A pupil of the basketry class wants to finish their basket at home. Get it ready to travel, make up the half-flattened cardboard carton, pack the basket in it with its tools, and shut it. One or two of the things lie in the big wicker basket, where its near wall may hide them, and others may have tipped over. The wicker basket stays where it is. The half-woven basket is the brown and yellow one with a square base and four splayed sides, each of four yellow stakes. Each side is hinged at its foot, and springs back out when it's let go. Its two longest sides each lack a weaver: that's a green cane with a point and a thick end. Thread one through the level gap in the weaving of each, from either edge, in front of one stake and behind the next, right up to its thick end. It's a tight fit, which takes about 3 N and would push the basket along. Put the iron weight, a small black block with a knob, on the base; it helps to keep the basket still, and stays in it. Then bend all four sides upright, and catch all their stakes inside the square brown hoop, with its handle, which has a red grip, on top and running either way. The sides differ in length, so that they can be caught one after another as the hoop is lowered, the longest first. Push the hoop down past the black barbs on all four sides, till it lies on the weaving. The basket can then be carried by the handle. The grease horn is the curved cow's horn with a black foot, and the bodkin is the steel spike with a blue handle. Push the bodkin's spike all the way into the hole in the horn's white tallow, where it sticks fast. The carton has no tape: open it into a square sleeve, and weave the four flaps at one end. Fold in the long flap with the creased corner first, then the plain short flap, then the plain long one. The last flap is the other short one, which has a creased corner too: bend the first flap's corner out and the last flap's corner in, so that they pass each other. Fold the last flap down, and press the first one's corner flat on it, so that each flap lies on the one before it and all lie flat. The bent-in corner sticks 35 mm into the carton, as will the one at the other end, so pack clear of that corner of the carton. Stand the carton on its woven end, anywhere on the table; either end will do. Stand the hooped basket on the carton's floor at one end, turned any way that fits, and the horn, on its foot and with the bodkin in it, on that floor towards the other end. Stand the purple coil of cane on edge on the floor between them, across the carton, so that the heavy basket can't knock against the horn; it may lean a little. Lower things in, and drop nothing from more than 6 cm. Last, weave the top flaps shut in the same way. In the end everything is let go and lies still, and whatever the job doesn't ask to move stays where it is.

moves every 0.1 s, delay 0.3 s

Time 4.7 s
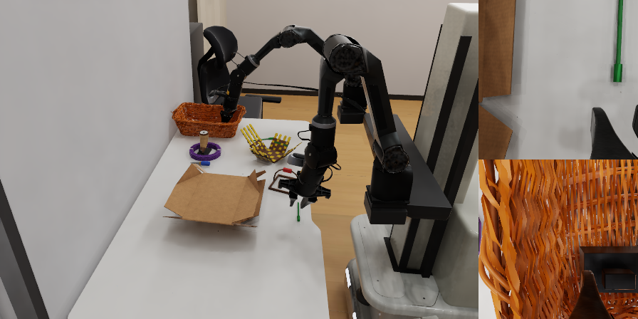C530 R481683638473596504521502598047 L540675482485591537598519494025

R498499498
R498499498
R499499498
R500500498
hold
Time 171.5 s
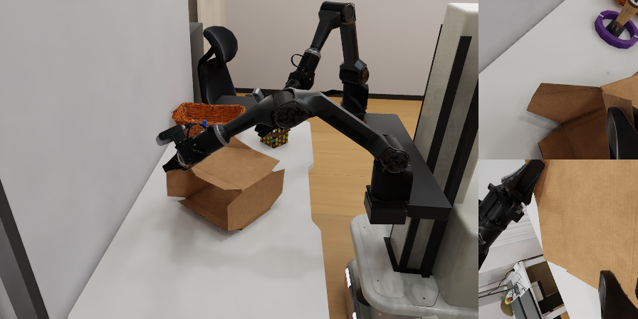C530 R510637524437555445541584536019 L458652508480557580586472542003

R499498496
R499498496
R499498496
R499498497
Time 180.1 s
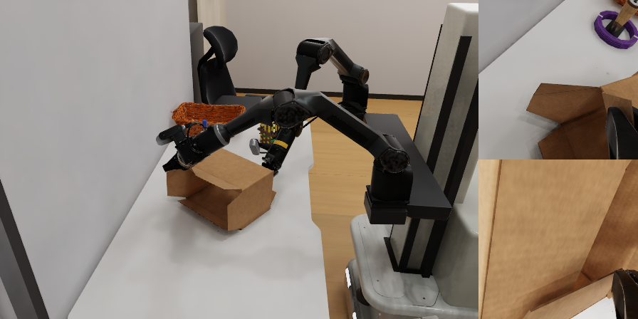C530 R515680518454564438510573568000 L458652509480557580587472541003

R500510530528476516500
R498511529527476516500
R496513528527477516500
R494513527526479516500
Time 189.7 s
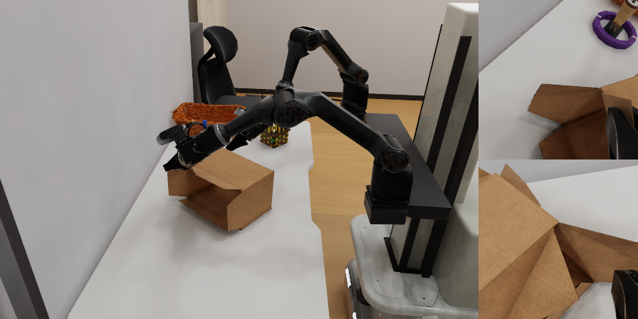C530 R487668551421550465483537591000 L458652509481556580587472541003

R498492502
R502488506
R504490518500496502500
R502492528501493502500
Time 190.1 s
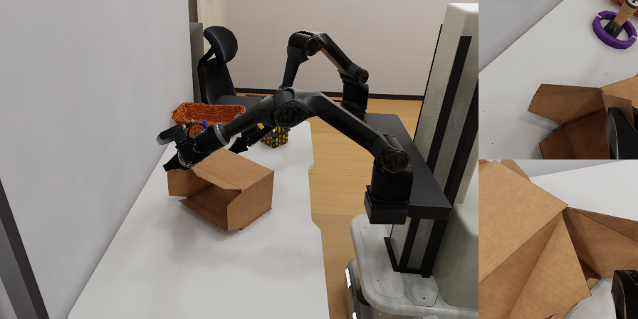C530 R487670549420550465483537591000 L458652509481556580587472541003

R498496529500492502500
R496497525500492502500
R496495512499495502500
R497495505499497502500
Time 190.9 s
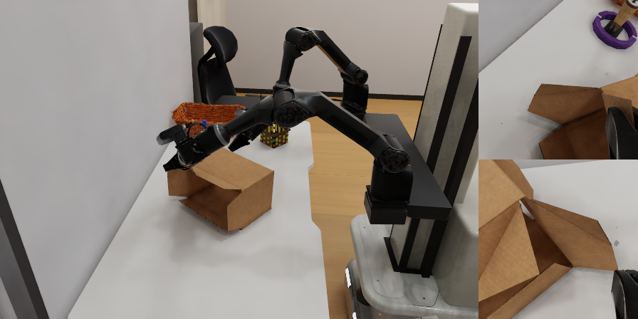C530 R489671559424551459474535590000 L458652509480556580587472541003

R497496501
R498496501
R499497500
R499498500
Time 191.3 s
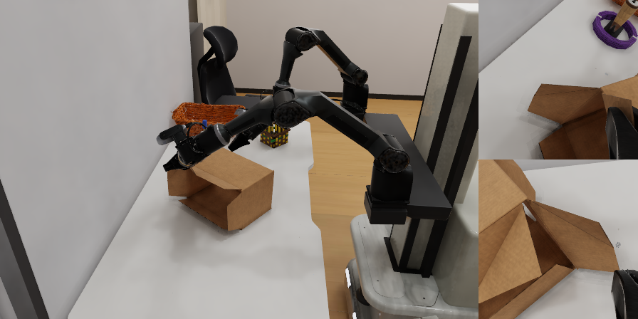C530 R489670559424550458474536590000 L458652509480556580587472541003

hold
hold
hold
hold
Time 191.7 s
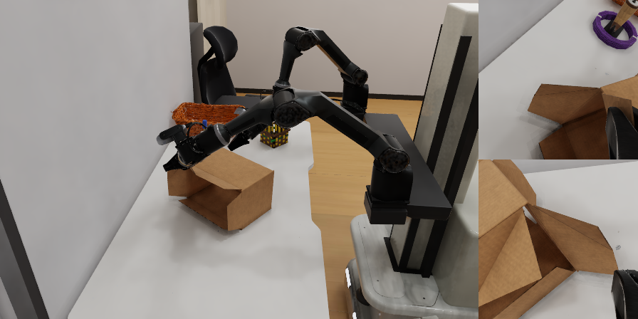C530 R489670559424549458474536590000 L458652509480556580587472541003

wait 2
R495497503501499502500
R491493506501499504500
R478484511501498509500
R466475514501496514500
R463473502501495516500
R466476489501495516500
R477487481501496512500
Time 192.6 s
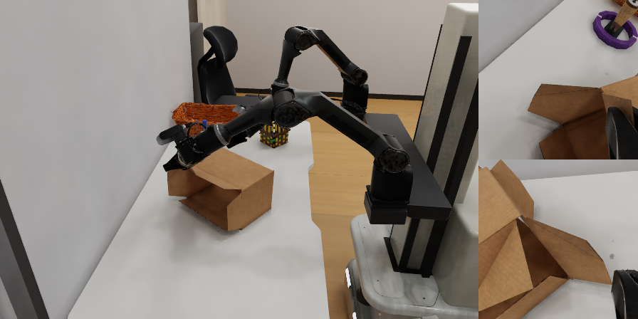C530 R483666563421544457470534589000 L458652509480556580587472541003

R486495479501496508500
R499502482501497504500
R509505486
R517507488
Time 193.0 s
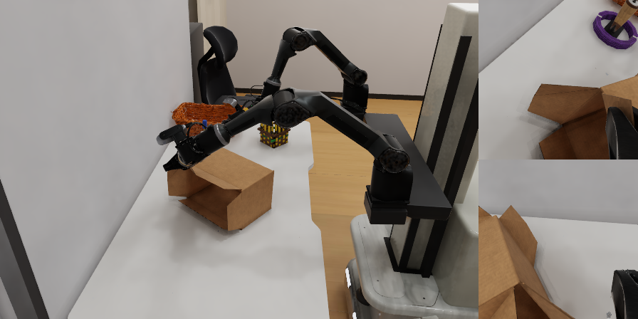C530 R473659560417531454462529588000 L458652509480556580587472541003

R522510489
R523511488
R522511487
R517512487
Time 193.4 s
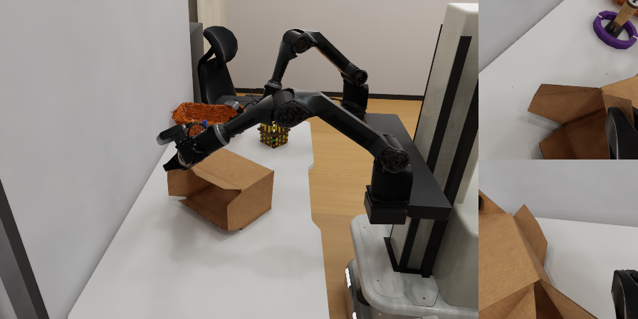C530 R477660557417530452460528587000 L458652509480556580587472541003

R513514487
R510517486
R508520485
R506522485502500498500
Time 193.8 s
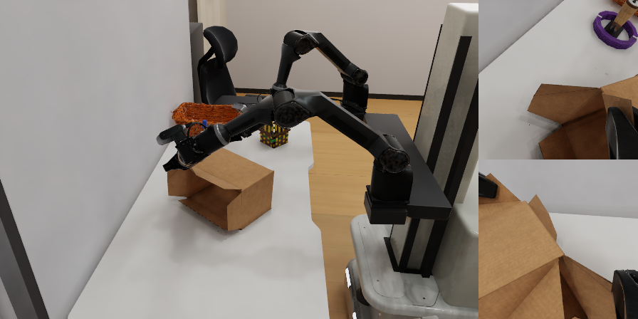C530 R482661553417528452460528587000 L458652509480556580587472541003

R505525484503500497500
R504521489503500497500
R503516494502500497500
R502513498502500497500
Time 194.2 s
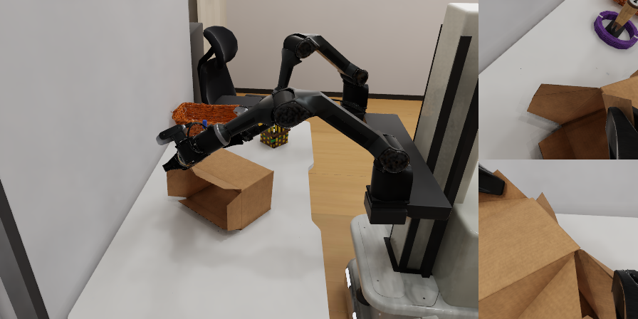C530 R483663549416527453460528587000 L458652509480556580587472541003

R502512499502500497500
R508509504502500497500
R513506509502500496500
R514509521502502488500
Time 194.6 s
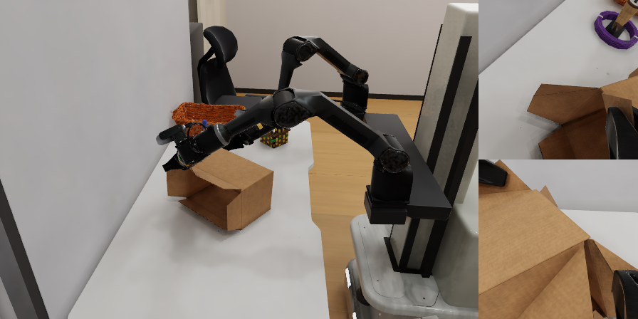C530 R483665548416527453459528587000 L458652509480556580587472541003

R510507530500505481500
R503507530499506480500
R502508526500505482500
R503507514500502489500
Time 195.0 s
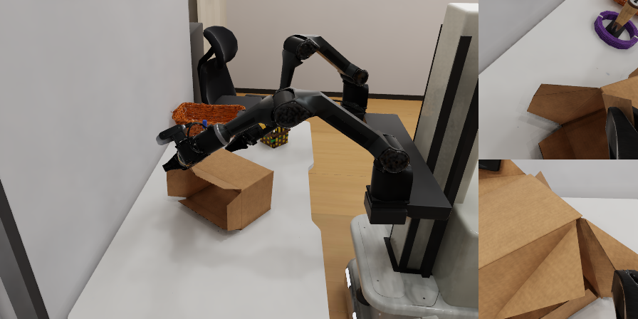C530 R487667553419537455464530588000 L458652509480556580587472541003

R503505506501501494500
R502502502
R502501501
hold
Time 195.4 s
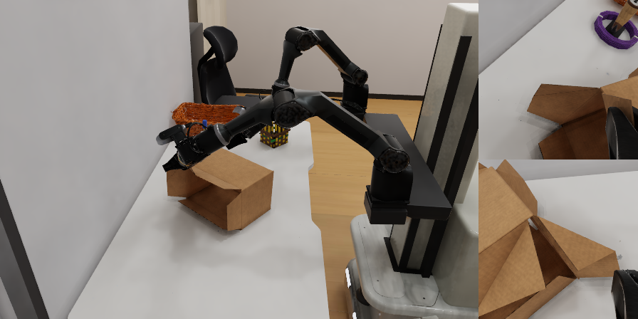C530 R487669559423548458473536590000 L458652509480556580587472541003

hold
hold
hold
hold
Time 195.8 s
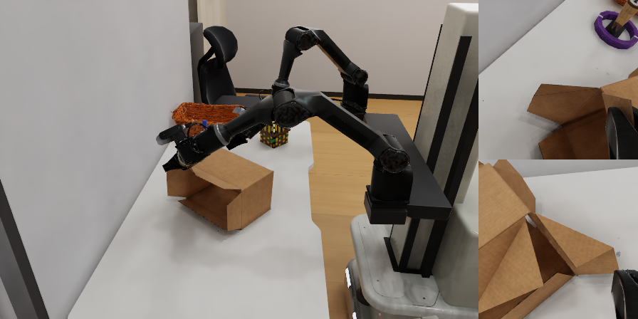C530 R487669559423549458474535590000 L458652509480556580587472541003

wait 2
R497494497501496502500
R495489494503492504500
R489485487505488506500
R483482481506485508500
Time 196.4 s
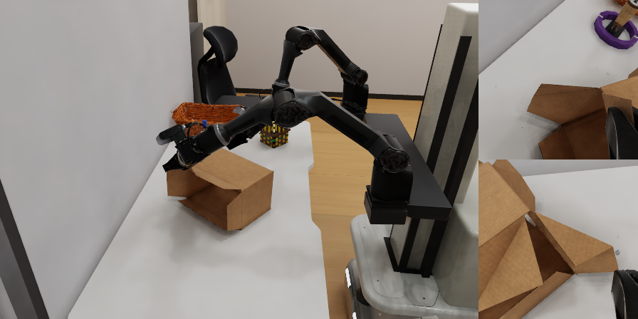C530 R487669559424549458473535590000 L458652509480556580587472541003

R483491479505489507500
R487501480503494505500
R493509484501497502500
R498514487
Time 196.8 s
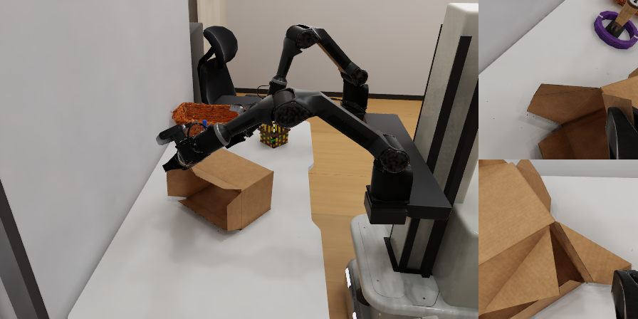C530 R484664554427547450459529587000 L458652509480556580587472541003

R500514489
R499513489
R499509491
R499507494
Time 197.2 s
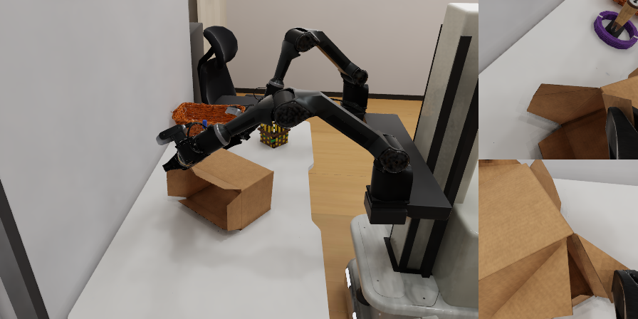C530 R482667550427546449457528586000 L458652509480556580587472541003

R500505496
R500504496
R505499502
R509494508
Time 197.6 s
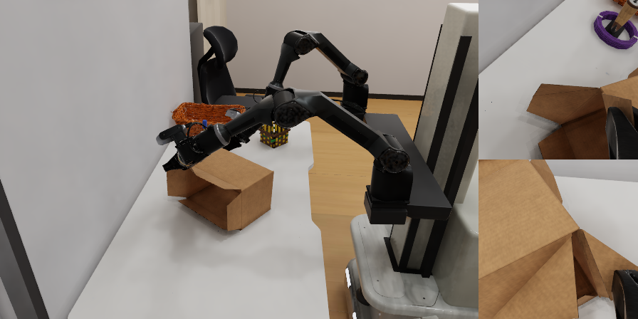C530 R482668549427546449458528586000 L458652509480556580587472541003

R512495521
R510493531
R503497534
R498502530
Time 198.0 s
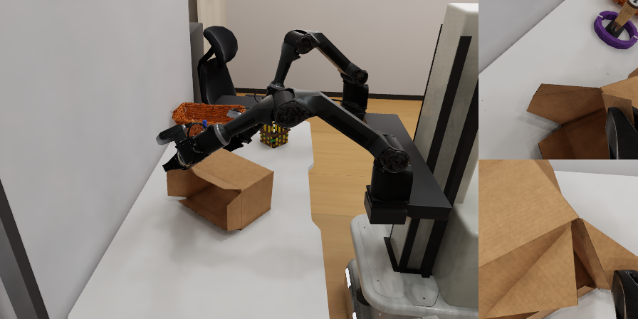C530 R485669551428548449458528586000 L458652509480556580587472541003

R497501517
R499501507
R501501501
hold
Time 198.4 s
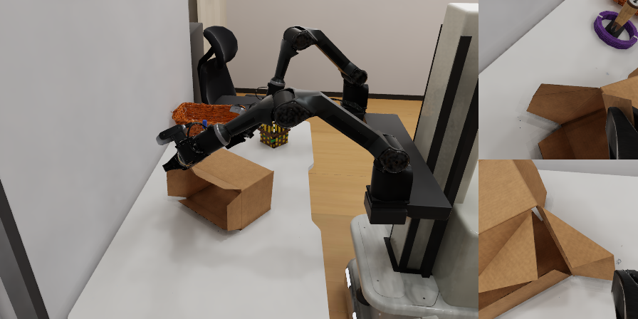C530 R485668561427547450458527586000 L458652509480556580587472541003

hold
hold
hold
hold
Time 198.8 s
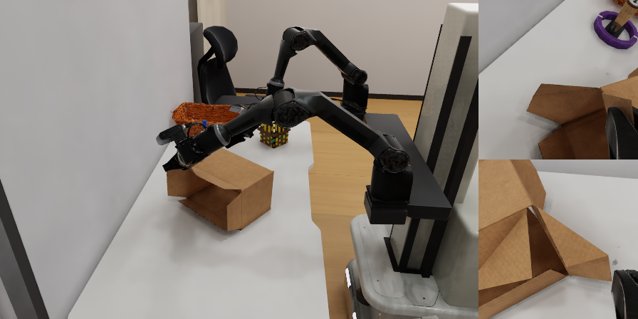C530 R485669561427546449457527586000 L458652509480556580587472541003

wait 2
R505504494
R510507488
R518512475
R524514464
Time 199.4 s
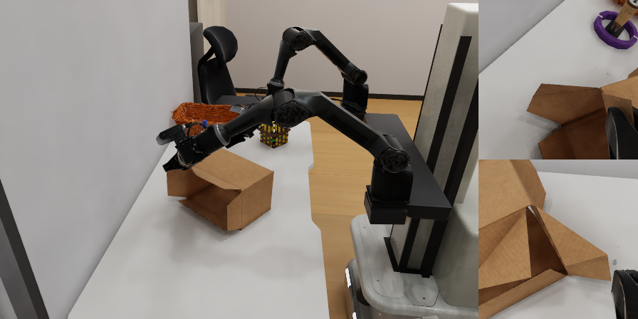C530 R486669561427546449457528586000 L458652509480556580587472541003

R516511461
R505507463
R495503470
R490501475
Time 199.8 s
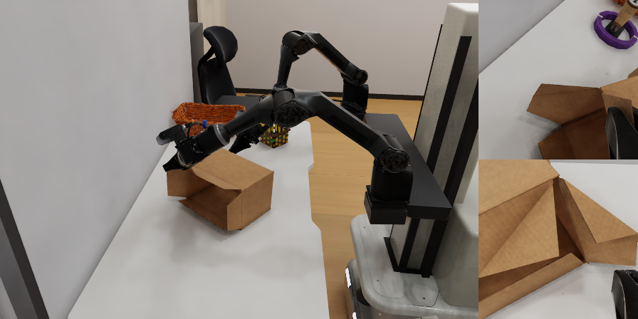C530 R492674552428546448457528585000 L458652509480556580587472541003

R493501485
R497502493
R500496495
R500490494
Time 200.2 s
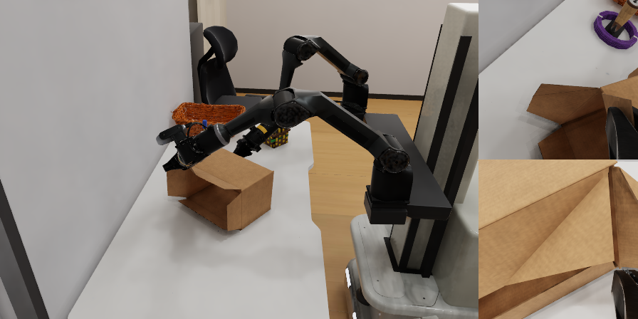C530 R491674544427545448457528585000 L458652509480556580587472541003

R502483493
R503478492
R503479493
R503479493
